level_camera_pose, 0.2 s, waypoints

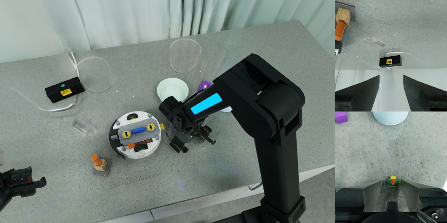R 120 696 355, 36 86 36, 70 1 -71, 35. L -335 500 138, -12 71 70, -98 0 -17, 36. Camera 713, 1 85 52, 100 -1 0
R530674339536586536570501429035 L416625285488571570402500483036

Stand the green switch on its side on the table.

R530674338536587535570500429000 L416625285488571570401500483036
